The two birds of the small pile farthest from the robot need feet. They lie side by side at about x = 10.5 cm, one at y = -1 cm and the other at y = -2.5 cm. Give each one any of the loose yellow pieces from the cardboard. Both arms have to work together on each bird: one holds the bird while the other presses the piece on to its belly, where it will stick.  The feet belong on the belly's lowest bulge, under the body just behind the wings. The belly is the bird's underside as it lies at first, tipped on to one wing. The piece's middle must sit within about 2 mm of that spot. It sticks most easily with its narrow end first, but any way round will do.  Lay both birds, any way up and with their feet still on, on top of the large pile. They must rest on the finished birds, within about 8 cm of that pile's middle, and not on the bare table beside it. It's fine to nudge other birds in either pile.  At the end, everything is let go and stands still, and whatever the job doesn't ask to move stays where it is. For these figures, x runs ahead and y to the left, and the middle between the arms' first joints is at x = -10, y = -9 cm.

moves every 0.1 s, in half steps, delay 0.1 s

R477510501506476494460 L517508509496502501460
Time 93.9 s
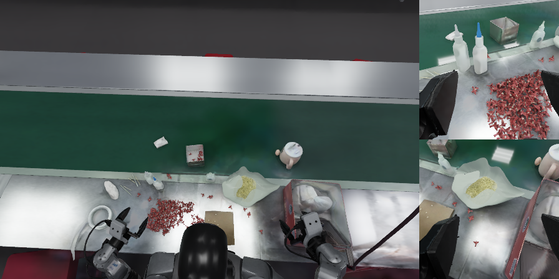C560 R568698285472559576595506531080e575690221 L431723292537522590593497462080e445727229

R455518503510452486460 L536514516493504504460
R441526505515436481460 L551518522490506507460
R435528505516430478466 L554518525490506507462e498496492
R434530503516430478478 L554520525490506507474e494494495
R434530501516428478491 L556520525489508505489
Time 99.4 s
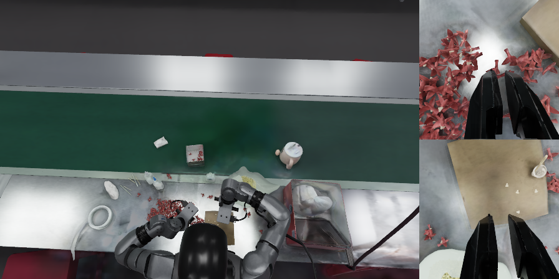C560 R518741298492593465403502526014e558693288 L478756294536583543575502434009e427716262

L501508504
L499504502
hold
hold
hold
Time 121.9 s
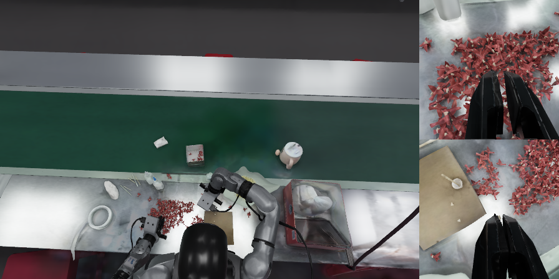C560 R495733307458583464423488562003e547684294 L449751292522551583597495477008e424695223

R467476569484570522500
R467476571484570522500
R456472561485564519500
R445466552485558519500
R457472530491536513500
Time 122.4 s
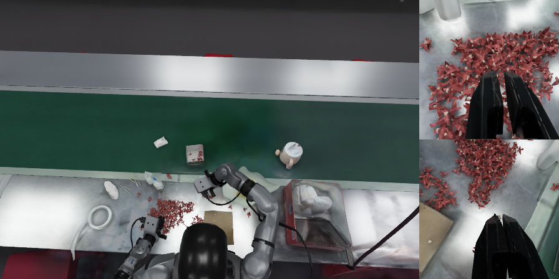C560 R487732318434573482463490593003e547685294 L449751292522551583597495477008e424695223

R477476515497518509500
R492482507502504506500
R493482504
R495484504
R495484504
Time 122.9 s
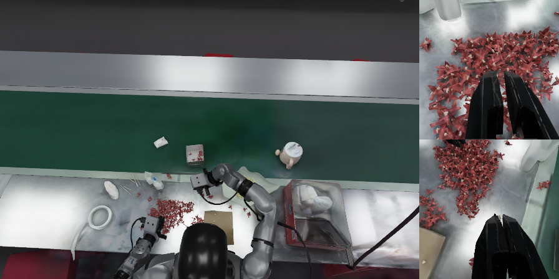C560 R485730320431571486471491595003e546685295 L449751292522551583597495477008e424695223

R495486504
R497490503
R498494501
hold
hold
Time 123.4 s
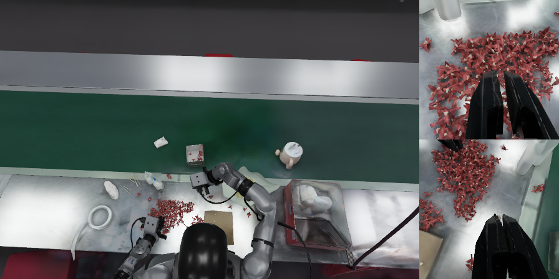C560 R484729320430570486471490595003e546685295 L449751292522551583597495477008e423695225

hold
L500482521
L501462544
L502448560
L500444563
L498464540
L498482520
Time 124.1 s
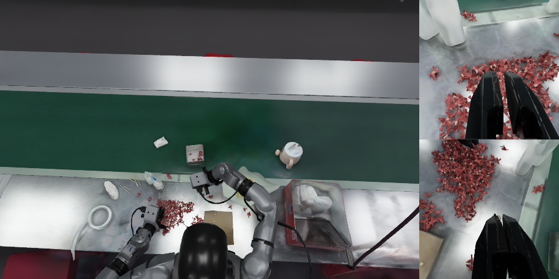C560 R484729320430570486471490595003e546685295 L450743302523552582597495476008e420693231

L495494506
L497494505
L497494505
L497496505
L497498503
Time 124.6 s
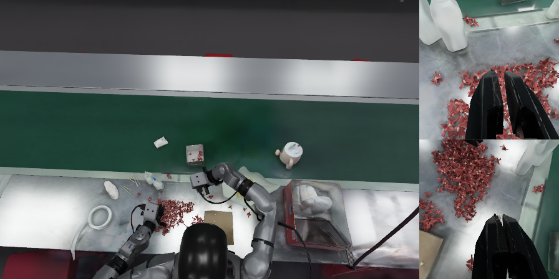C560 R484729320430570486471490595003e546685295 L449742303522552582597495477008e419693232

hold
hold
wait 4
L543502512485498505500
L586504522470496511500
L625524504454498514500
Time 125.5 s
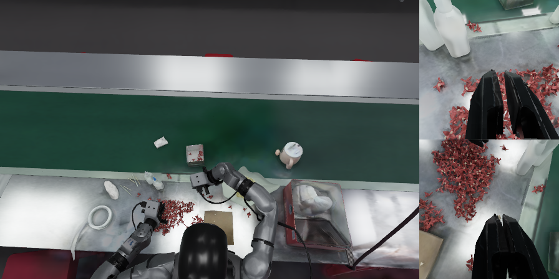C560 R484729320430570486471490595003e546685295 L456739309521553582597498477008e420697240

L615556473442492516500
L606600428438494515500
L594618404441502520500
L568602402457502524500
L567578411468502520500
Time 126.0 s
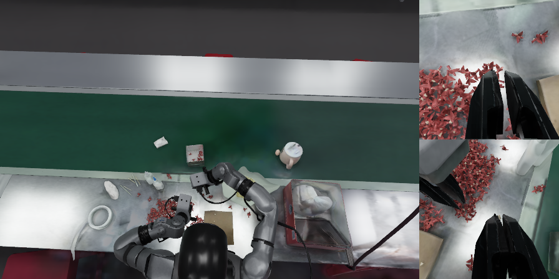C560 R484729320430570486471490595003e546685295 L481749299514578562598497482008e428714267

L535548443482502516500
L509526468491500511500e509484537
L496516480494500506500
L498504492
Le501504496
